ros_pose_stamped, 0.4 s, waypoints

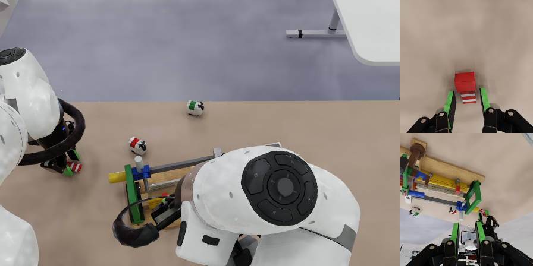R 311 82 244, 43 33 -84, -60 80 0, 29. L 536 366 19, -2 -9 -100, 98 -21 0, 42. Camera -13 47 836, 62 -1 -79, -2 -100 0
right_pose: {position: {x: 0.3107, y: 0.0824, z: 0.2438}, orientation: {x: -0.303, y: 0.910, z: 0.091, w: 0.267}}
right_gripper: {position: 0.0294}
left_pose: {position: {x: 0.5355, y: 0.3655, z: 0.0188}, orientation: {x: 0.776, y: 0.629, z: -0.034, w: 0.027}}
left_gripper: {position: 0.0418}

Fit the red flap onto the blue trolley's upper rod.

right_pose: {position: {x: 0.3108, y: 0.0825, z: 0.2438}, orientation: {x: -0.303, y: 0.910, z: 0.091, w: 0.267}}
right_gripper: {position: 0.0296}
left_pose: {position: {x: 0.5364, y: 0.3656, z: 0.0159}, orientation: {x: 0.776, y: 0.629, z: -0.033, w: 0.030}}
left_gripper: {position: 0.0000}
